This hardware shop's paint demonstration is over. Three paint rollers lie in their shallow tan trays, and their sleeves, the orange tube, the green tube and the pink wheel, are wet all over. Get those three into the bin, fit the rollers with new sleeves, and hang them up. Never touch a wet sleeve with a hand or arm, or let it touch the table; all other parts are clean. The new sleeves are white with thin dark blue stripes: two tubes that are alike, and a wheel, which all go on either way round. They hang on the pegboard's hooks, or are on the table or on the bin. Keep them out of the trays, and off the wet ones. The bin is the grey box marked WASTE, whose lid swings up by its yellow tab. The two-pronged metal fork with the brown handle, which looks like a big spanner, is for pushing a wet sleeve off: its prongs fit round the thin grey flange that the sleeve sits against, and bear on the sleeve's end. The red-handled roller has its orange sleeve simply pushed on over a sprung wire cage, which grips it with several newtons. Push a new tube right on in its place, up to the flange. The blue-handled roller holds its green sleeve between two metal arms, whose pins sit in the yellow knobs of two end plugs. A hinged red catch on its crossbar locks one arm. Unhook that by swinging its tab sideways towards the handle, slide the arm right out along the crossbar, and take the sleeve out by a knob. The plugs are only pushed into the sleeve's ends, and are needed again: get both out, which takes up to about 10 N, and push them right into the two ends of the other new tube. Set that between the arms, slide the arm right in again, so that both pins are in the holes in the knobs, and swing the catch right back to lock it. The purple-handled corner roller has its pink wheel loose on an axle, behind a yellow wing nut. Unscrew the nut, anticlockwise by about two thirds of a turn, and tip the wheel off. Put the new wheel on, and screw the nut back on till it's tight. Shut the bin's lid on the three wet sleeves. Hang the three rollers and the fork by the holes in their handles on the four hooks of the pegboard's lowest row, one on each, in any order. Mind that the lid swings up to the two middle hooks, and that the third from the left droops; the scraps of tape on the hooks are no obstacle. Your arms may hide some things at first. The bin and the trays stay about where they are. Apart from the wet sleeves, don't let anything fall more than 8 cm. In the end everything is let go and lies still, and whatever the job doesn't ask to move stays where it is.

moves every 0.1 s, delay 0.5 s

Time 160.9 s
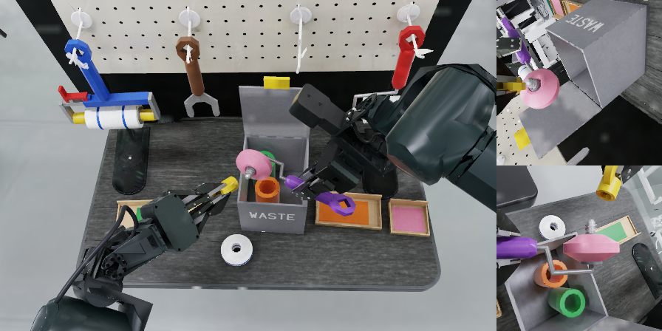C559 R514667336451587497528519594022e586603274 L479656329570532564463439570008e415648212

R502489505504473478490 L492510497500507508492
R501489506504474477490 L493510498501507508492
R500488508505475477490e468486506 L494509499501507507492
R499488509506475477490e470488504 L494510498500507507492
R497489509506475478490 L494509499501507508492
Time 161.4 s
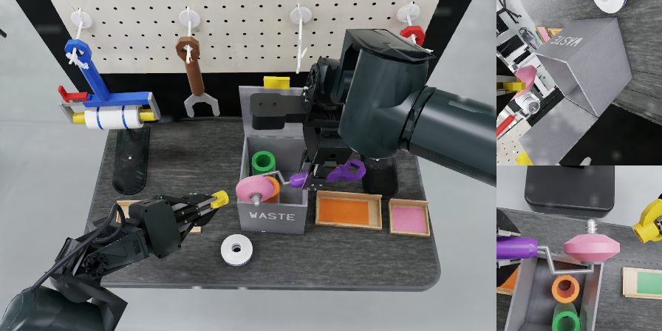C559 R516661338493598484476514596022e572587284 L474661326573542553486432572008e405644216

R496488511506474478490 L495510500501507508492
R496488514507474478490 L495510500501508508492
R494488515508474479490 L494511499501508508492
R492489517511474481490 L494512500501508509492
R489490520514474483490 L495513500501509510492
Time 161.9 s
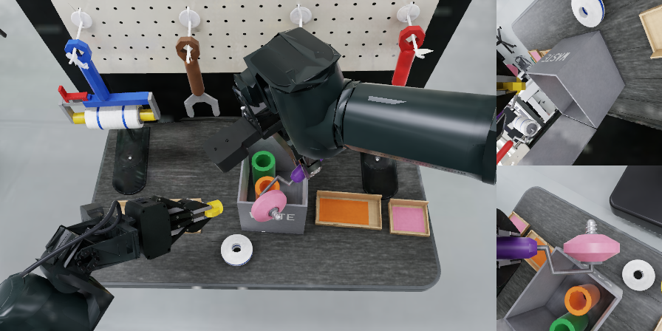C559 R515656341533594499444521580022e558579287 L472665325574550546503430571008e400641220

R484499518518476490490 L495513500501510511492
R479505517521476496490 L494514501501511512492
R482509517525479500490 L494514501502512512492
R483511517527483504490 L494514502502511512492
R487515512524483500490e506536498 L494515501501511513492
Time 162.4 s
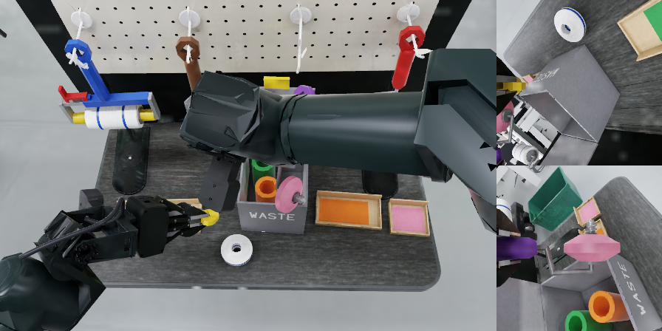C559 R512648351557573539421533553022e548576287 L470670324572560536525431568008e397637227

R489515510522483495490e504540496 L494515501501512513492
R507518502515492507490 L494513501502512511492
R520516497510497519490 L494513502502511510492
R526515493506500525490 L494513501501510510492
R523515491505500527490e540537486 L495512501501510510492
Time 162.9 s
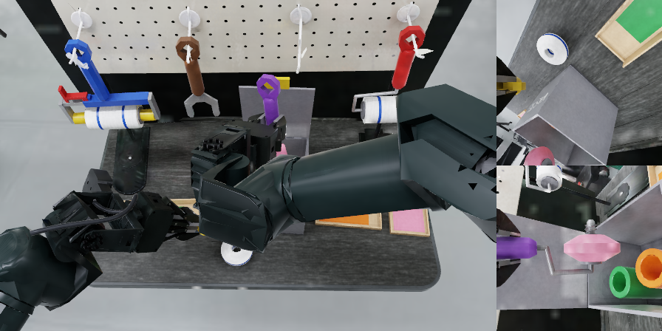C559 R500650362532541585405514529022e551583286 L467677324563574523553437558008e396633236

R521514491505500527490e537541482 L497511501501511510492
R523516492505502528490 L496512501501511510492
R520515492505501527490 L496512502502510509492
R520516492505501526490 L496512501501510509492
R518517493505501525490 L496511501501511510492
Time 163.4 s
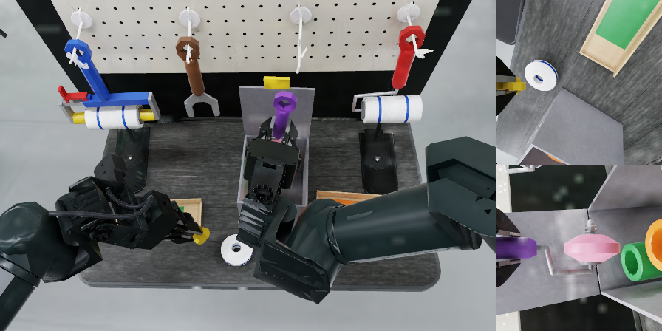C559 R508656361513528595406474521022e564601282 L464685323550586513576450541008e397630245

R515518494504501524490 L496511502501511510492
R514519494504501523490 L496511502501510510492
R513518495504501524490e509536466 L496512501501510510492
R514519495504502524490e507534464 L497512501500510510492
R516519495504502523490 L496512501500510510492
